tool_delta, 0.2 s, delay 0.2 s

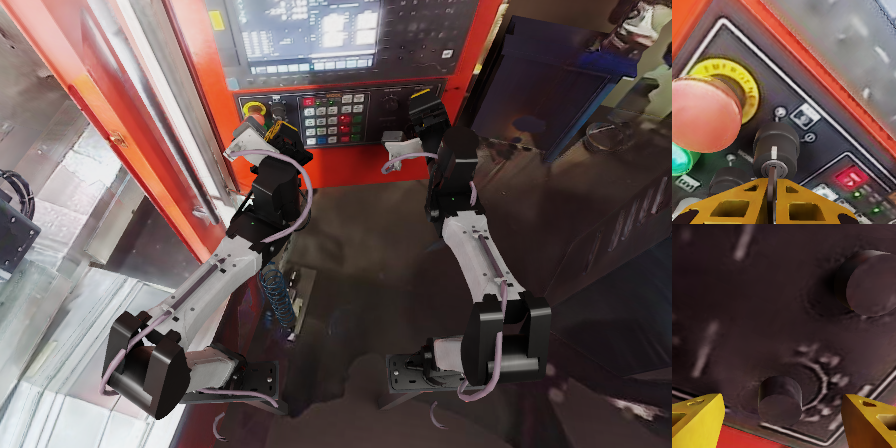R 182 612 583, -12 1 99, -44 -90 -4, 59. L -103 601 518, -11 2 99, 72 -68 9, 2. Camera 2000, 0 89 46, 100 -1 0

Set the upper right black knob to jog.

R501498485500500500503 L502500501499501498498
